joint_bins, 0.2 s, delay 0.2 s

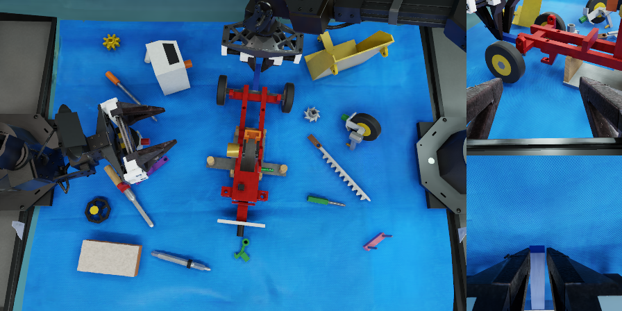R joints -26 30 -7 0 66 71, 207 -38 41, 1 1 -100, -11 -99 -1, 12. L joints -13 16 74 145 88 179, 48 142 101, 38 -92 -1, -92 -38 3, 62. Camera -136 20 657, 23 -1 -97, 1 -100 1

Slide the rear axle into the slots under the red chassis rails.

131 128 128 126 129 130 0 128 128 128 128 128 128 255
